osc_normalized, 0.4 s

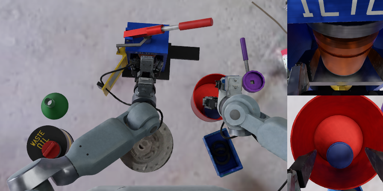R 346 -227 137, 28 -1 -96, -1 -100 1, 75. L 520 12 144, 88 -5 -48, -7 -100 -2, 66. Camera 127 26 1329, 19 0 -98, 0 -100 0

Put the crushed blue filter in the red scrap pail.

[0.000, 0.000, 0.000, 0.000, 0.000, 0.000, -0.41, 0.000, 0.000, 0.000, 0.002, 0.000, -0.003, 0.40]
